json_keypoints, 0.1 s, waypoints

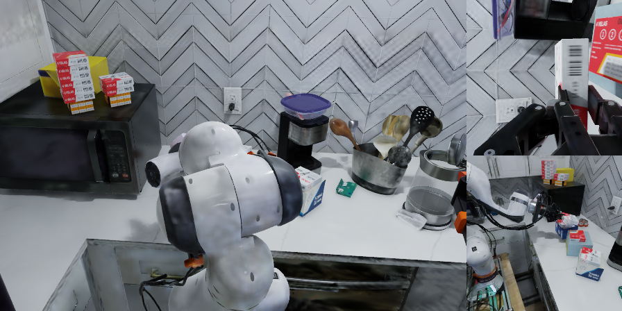R 521 -14 234, 76 -59 -27, -26 10 -96, 24. Camera -502 21 835, 86 -5 -51, -5 -100 1
{"arm": {"points": [430.1, 56.6, 267.0, 527.0, -16.7, 255.5, 515.5, -12.1, 213.3]}}

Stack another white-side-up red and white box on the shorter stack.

{"arm": {"points": [430.7, 112.9, 337.2, 535.7, 59.9, 311.4, 529.4, 60.8, 292.1]}}
